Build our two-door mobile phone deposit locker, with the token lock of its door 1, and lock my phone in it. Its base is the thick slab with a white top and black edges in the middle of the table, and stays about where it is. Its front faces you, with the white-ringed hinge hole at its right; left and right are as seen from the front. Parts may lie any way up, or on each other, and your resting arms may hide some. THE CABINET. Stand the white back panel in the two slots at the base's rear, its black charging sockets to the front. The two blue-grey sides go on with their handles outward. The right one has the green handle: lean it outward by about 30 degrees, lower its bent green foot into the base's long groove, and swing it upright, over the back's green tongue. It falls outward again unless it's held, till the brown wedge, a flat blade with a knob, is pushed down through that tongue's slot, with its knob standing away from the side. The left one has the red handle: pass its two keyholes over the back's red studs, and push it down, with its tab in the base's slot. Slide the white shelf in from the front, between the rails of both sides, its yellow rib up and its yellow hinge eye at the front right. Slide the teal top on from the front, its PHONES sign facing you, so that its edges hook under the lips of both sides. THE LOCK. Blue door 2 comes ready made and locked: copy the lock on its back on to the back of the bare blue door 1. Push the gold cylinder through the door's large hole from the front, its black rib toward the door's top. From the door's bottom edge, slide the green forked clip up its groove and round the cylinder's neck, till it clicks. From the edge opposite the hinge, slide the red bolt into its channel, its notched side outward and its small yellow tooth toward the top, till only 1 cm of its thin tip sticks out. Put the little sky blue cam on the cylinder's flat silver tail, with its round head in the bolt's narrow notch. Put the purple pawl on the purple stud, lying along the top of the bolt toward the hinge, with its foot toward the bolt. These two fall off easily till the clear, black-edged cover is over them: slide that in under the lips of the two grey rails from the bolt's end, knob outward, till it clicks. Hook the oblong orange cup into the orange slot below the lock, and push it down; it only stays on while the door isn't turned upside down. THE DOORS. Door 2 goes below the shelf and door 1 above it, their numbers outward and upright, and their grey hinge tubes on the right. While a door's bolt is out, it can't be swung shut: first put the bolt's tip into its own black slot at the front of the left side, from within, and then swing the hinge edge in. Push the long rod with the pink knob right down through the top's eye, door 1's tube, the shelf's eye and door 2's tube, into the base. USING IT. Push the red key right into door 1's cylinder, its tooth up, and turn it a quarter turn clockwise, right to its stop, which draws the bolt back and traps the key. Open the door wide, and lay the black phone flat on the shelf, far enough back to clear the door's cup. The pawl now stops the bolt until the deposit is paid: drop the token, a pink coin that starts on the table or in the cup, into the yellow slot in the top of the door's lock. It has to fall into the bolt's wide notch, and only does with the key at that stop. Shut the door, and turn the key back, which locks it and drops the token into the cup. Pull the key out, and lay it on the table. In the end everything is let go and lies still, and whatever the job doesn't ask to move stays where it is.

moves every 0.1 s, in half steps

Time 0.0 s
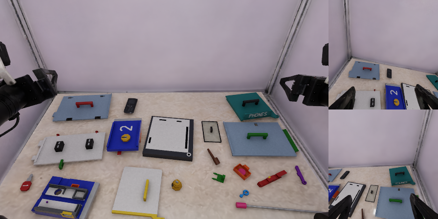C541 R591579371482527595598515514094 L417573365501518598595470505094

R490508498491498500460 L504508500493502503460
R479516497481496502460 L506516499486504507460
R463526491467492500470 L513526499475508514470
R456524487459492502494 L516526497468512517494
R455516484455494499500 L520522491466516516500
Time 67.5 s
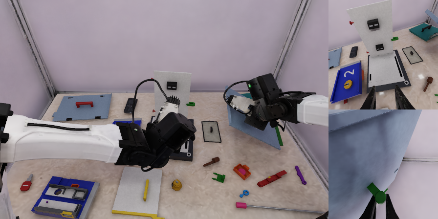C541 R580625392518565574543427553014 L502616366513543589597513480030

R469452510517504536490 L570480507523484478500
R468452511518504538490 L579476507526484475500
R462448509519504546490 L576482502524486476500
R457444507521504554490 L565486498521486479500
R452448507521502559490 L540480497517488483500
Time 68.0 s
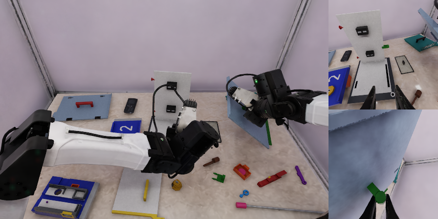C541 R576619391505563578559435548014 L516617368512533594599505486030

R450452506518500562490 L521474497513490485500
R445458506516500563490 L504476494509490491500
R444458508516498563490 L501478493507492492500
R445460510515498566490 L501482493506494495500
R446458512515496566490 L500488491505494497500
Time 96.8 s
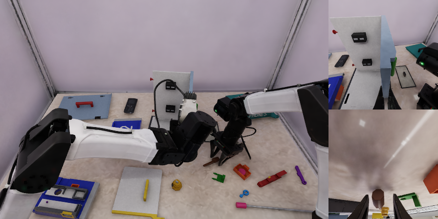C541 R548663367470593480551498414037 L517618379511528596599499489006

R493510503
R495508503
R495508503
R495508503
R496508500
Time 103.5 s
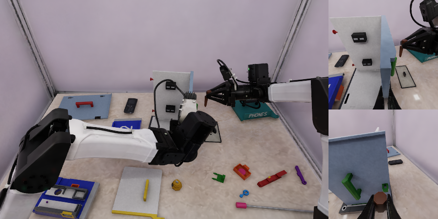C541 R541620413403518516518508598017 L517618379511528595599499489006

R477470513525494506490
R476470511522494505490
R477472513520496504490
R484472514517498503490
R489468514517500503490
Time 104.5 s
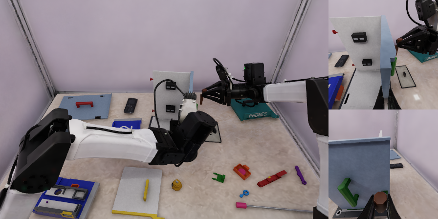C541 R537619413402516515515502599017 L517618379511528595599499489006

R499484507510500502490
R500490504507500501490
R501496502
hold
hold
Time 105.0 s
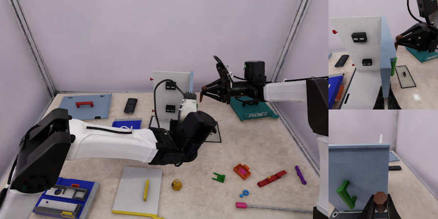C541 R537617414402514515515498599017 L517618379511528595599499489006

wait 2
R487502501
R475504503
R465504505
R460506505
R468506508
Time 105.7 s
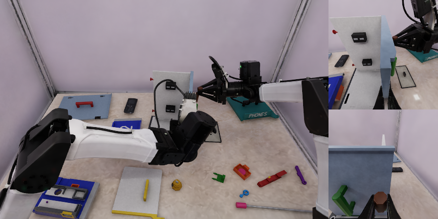C541 R532617414402514513513497599017 L517618379511528595599499489006

R476506509
R481504511
R481506511
R484506508
R488510508
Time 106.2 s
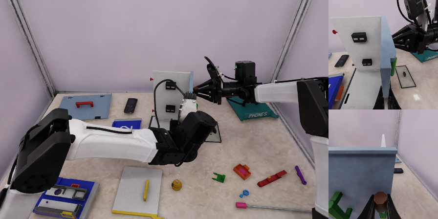C541 R528618415402514514513497599017 L517618379511528595599499489006

R493514508
R496512506
R496510506
R497506504
R497506504
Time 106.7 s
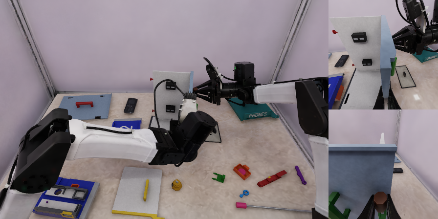C541 R528619415402514514514496599017 L517618379511528595599499489006

R497506504
R497506504
R496508502
R498506501
hold
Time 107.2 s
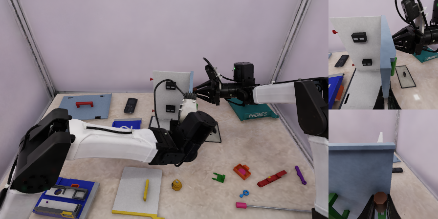C541 R527619416402514515515498599017 L517618379511528595599499489006

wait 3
R500504500
R500508500
R500510500
R499512498
R499510498
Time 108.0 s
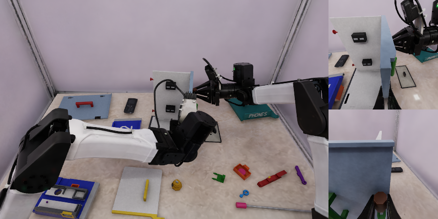C541 R527620416402514515515498599017 L517618379511528595599499489006

R498510496
R498512496
R499514498
R499516498
R502518499
R502522499
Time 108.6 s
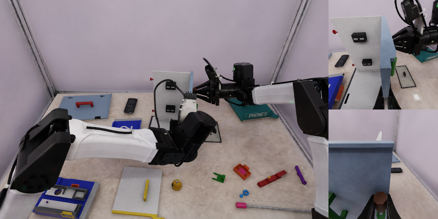C541 R527620416402514515515497599017 L517618379511528595599499489006

R501524497
R501524497
R501524497
R501524497
R501524497
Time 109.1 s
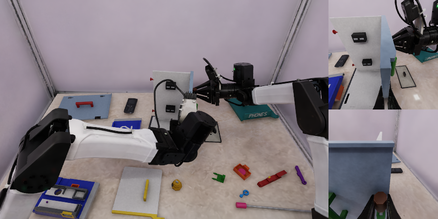C541 R527620416402513515515497599017 L517618379511528595599499489006

R501524497
R501524497
R501524497495502498490
R501522497492502497490
R499522498492502497490
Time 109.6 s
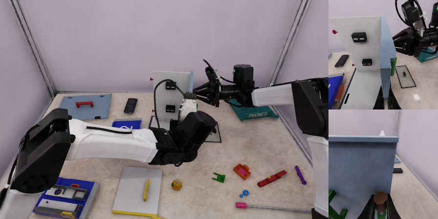C541 R527623416402514515515497599017 L517618379511528595599499489006

R500514500492502497490
R500486500
R501470497505498502490
R499470498505498502490
R499472498505498502490
R499472498
R500478500
R500486500505498502490
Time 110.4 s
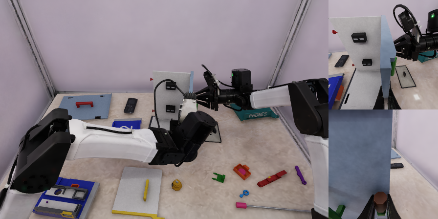C541 R527627416403516516516500599017 L517618379511528595599499489006

R500494500505498502490
R498502501505498502490
R498506501505498502490
R498512501505498502490
R498518501505498502490
R498522501505498502490
R498528501505498502490
R498532501505498502490
R498532501505498502490
R498532501
R498532501
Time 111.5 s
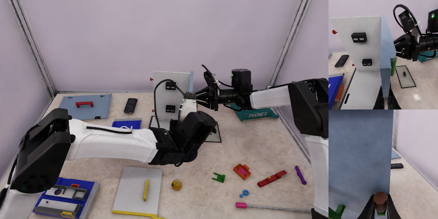C541 R527627416402515516516500599017 L517618379511528595599499489006

R498532501
R498530501
R498526501
R498522501
R498520501
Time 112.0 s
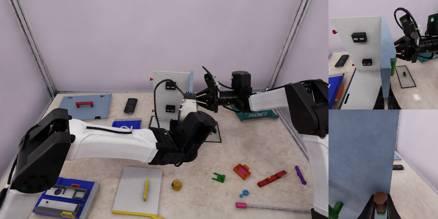C541 R527628416402513514514496599017 L517618379511528595599499489006

R499518498495502498490
R499516498494502496490
R499516498492502497490
R498516501492502497490
R498516501492502497490
R498514501492502497490
R498512501495502498490
R498514501495502498490
R498512501495502498490
R500512500495502498490
R500512500495502498490
R500512500495502498490
R500512500495502498490
R500512500495502498490
R498512501495502498490
R500508500497502499490
R500502500500500500490
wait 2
R500502500500500500514
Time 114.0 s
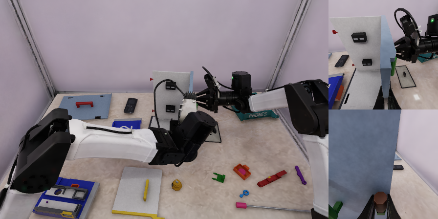C541 R527628416402512514514495599017 L517618379511528595599499489006

R500502500500500500512
R500502500500500500511
R502478499509498505500
R507440506519496509500
R508430507522496510500
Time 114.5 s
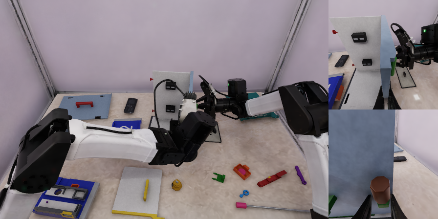C541 R526638415403518515516504599028 L517618379511528595599499489006

R506434504519496509500
R504438503519496509500
R503444501514496507500
R503460501511498504500
R501482502
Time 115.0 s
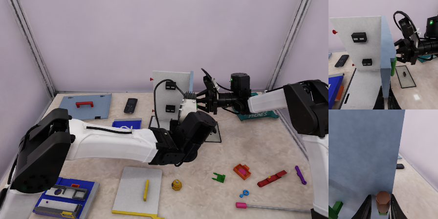C541 R527630415402513515514495599028 L517618379511528595599499489006

hold
R500506504
R500506504
R499508503
R501512502
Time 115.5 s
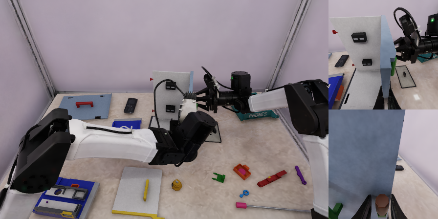C541 R527628415402512515514494599028 L517618379511528595599499489006

R501512502
R500512500
R501510502
R501510502
R501508502
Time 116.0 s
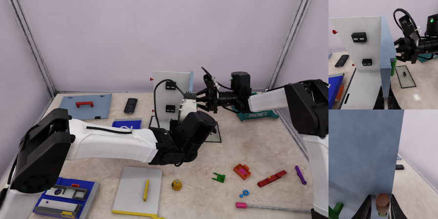C541 R527629415402513515514496599028 L517618379511528595599499489006

R501508502
R515506499 L500500500500500500524
R528504498 L500500500500500500524
R536502496 L501498502502500499521
R532500492 L508484503505500491500
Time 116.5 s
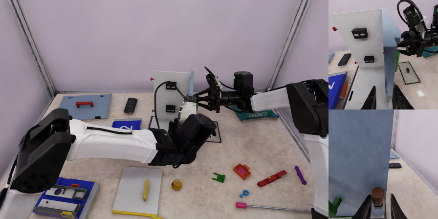C541 R530629417402513517516495599028 L516620379509530595599505489029

R523498483 L511478504505500487500
R518496478 L511478504507500486500
R521494479 L509478505505500487500
R523492478 L509482505506500489500
R522488476 L505488502503500492500
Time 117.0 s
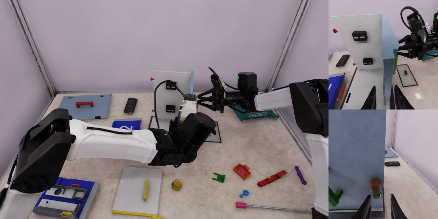C541 R534630418402514517517495598028 L517618379511528595599500489029

R517488474498494501500 L503492501
R510490473498494501500
R506492475498494501500
R502492475499494503500
R501492478499494503500
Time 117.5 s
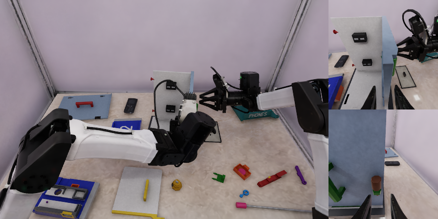C541 R536630417402514517516495599028 L517618379511527596599499489029

R501492478
R501492478
R500490482
R499488489
R500490496
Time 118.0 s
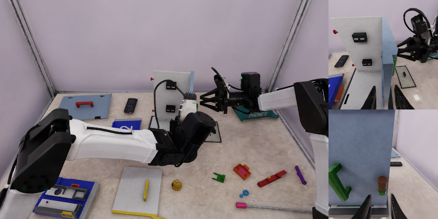C541 R536628414402513514514496599028 L517618379511527596599499489029

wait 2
R501506502
R501504502
R501504502
R501504502
R501504502
R501504502
R501504502
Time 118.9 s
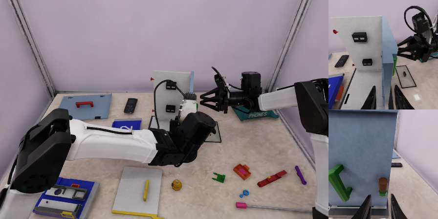C541 R536628414402513514514495599028 L517618379511527596599499489029

R499504503
R508490485494508496500 L499494478
R518476467490514493500 L499488456
R529460449488520488500 L485486450499500503500
R538440445489526485500 L473476447500500504500
R539440451489528485500 L463462453502498504500
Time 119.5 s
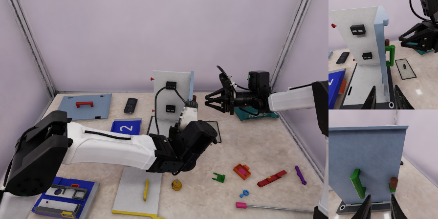C541 R540621405404517520520499598028 L516621373512531594599504486029

R541460450485530483500 L436458477503496507500
R541480450480532481500 L417468493502494514500
R543492447475534479500 L402482502502494523500
R545492446476534478500 L399488510500496529500
R548490447477534480500 L395494521499496531500
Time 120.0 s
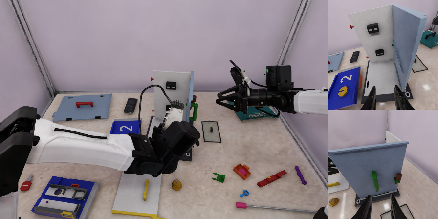C541 R547610393410527534536501593028 L502619371508533594598515487029

R548494447477534480500 L394498523497498532500
R538510464479526483500 L425496515498500523500
R538514462478526482500 L432502514496504524500
R539516462475528481500 L432506516495504527500
R545514450475530479500 L418516519492504530500
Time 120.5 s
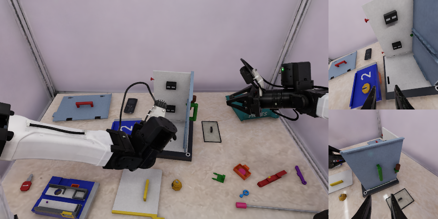C541 R554606384418537544549504587028 L486622374501537593594532487029

R536508459481526483500 L433506518495502522500
R537510456481526483500 L436506519495504522500
R539520455478526482500 L435510517494506525500
R545522446475530479500 L422520521491506528500
R535518457481524483500 L437510521495504522500
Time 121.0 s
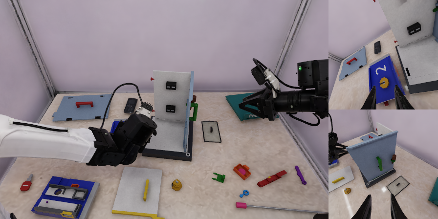C541 R561601375429545554562504579028 L471626377494542590587547484029

R538516454480524481500 L440506524494506520500
R539522451479526479500 L443508525492506521500
R544522442478528477500 L429516527490506527500
R534514455483522482500 L445508524493506519500
R537512456484522481500 L445510524492508521500
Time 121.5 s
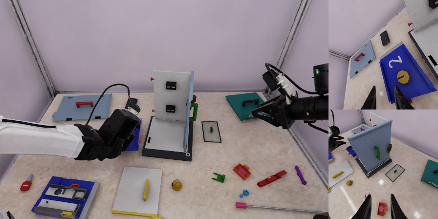C541 R567600364440554559571503570028 L458631381488547587579558479029

R538516458484524479500 L446510525490510522500
R542512454484524479500 L433512531490508525500
R540502457489522481500 L424514540489508527500
R538498467492520482500 L426514541487512528500
R529496477492518484500 L434514542487514528500
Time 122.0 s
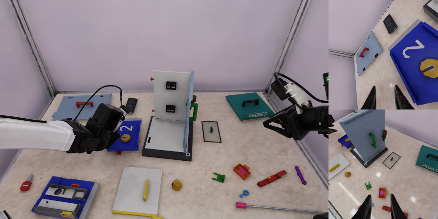C541 R573602355452564560579501562028 L443636387480554582567568471029

R519496489494512487500 L435512546487516528500
R513492499498508492500 L438512551485516529500
R509490505499506494500 L440514555485516529500
R504488509502504495500 L444514564483518530500
R504486509503504496500 L448510573484520527500
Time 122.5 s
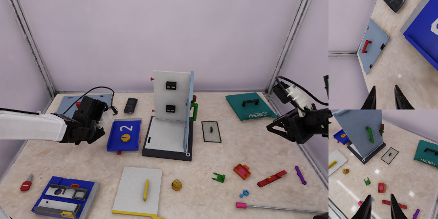C541 R575603353456567560581500559028 L428640395474560576553575459029

R502484510 L450502581486520526500
R500486509 L467498562490516520500
R499492507 L470500563490518520500
R500498504 L470504567488518521500
L459504581484518523500
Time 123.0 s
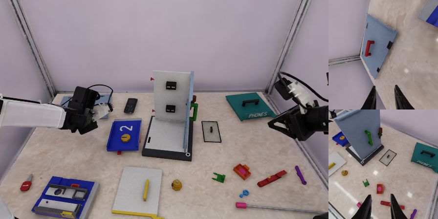C541 R575601354457565563581497558028 L420642406472562573539577449029

L460502570489514519500
L463506568489516519500
L468508568487518519500
L464510583486518522500
L467506571490514516500
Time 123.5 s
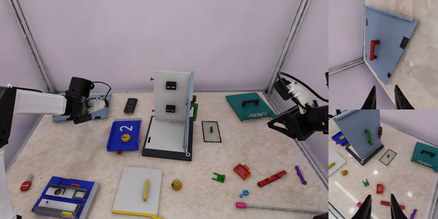C541 R575601354458566562581498558028 L412644419469565570527576441029

L468510568489514519500
L471514571487516519500
L471514584487518519500
L473514570490514516500
L474520554489512514500
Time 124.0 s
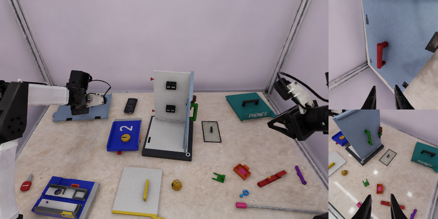C541 R575601354458566562581498558028 L406647432467566567515574434029

L482520546492512511500
L487518548493510510500
L486516546495508509500
L487512535496506506500
L489510529499506503500
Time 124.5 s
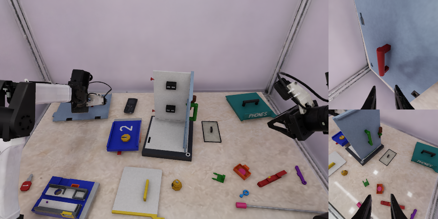C541 R575601354458566562581497558028 L404650438466567566508572431029

L490508525
L490510527
L489510529
L490510531
L490510531
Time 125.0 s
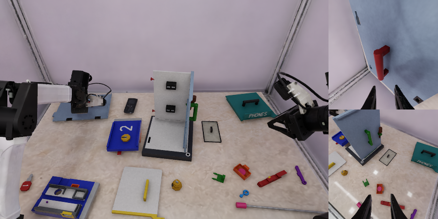C541 R575601354458566562581497558028 L402653440466568565507571429029

L493504528
L495500522
L496496520
L498494519
L496494520
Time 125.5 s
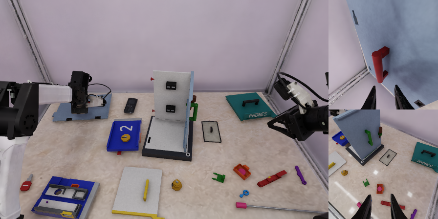C541 R575601354457566562581498558028 L402654440466568565506570429029

L496494520
L498494519
L497496512
L500498509
L503498505
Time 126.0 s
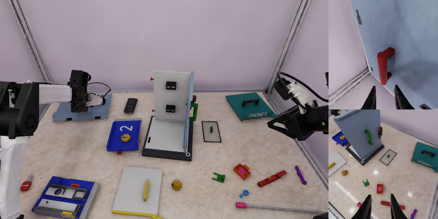C541 R575601354457566562581498558028 L402653442467567566506571430029

L502498504
hold
hold
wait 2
L497508508
L493514514
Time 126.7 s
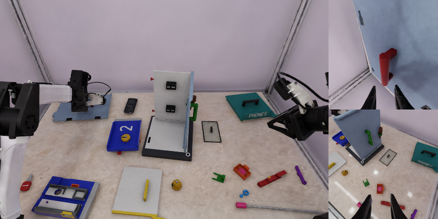C541 R575601354457566562581498558028 L402653443467567567507572431029

L492516515
L488520512
L489516510499500503500
L490512511
L493510512
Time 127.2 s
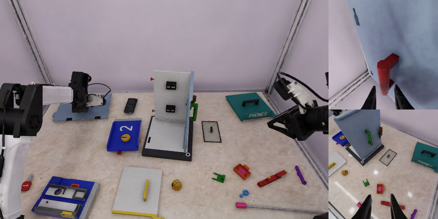C541 R575601354457566562581498558028 L400657446467567567506572431029

L493510512
L491510513
L491508509
L494506505
L496504500
